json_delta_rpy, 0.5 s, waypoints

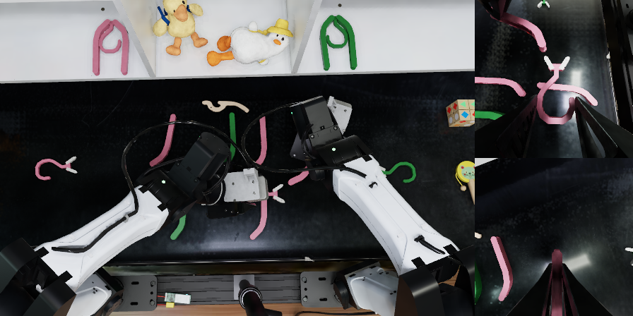R 299 -193 85, 41 -16 -90, -36 -93 0, 11. L 191 -46 86, 1 -69 -72, -100 -3 2, 46. Camera 67 -9 891, 24 -2 -97, -2 -100 1

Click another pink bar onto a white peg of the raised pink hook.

{"right": {"position": {"x": 3.4, "y": 15.4, "z": -4.1}, "rotation": {"roll": 1.5, "pitch": 1.6, "yaw": 3.9}, "grip": 0.00}, "left": {"position": {"x": 0.0, "y": 0.0, "z": -0.1}, "rotation": {"roll": 0.0, "pitch": 0.1, "yaw": 0.1}, "grip": 0.00}}
